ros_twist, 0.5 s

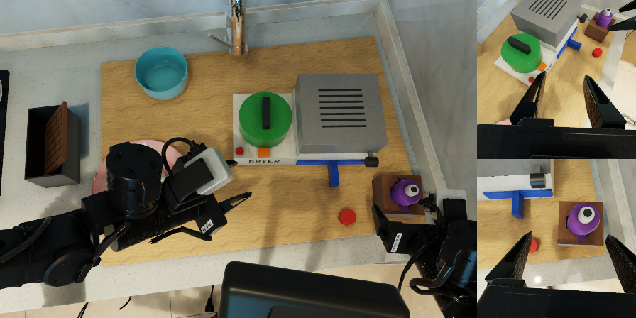R 334 -229 107, 73 8 -68, 9 -100 -2, 92. L 328 64 200, 52 -70 -49, -80 -59 0, 45. Camera 208 44 702, 30 4 -95, 13 -99 0

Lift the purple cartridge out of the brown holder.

right_twist: {linear: {x: 0.044, y: -0.027, z: -0.013}, angular: {x: -0.02, y: -0.06, z: 0.11}}
right_gripper: {position: 0.092}
left_twist: {linear: {x: 0.000, y: 0.000, z: 0.000}, angular: {x: 0.00, y: 0.00, z: 0.00}}
left_gripper: {position: 0.045}
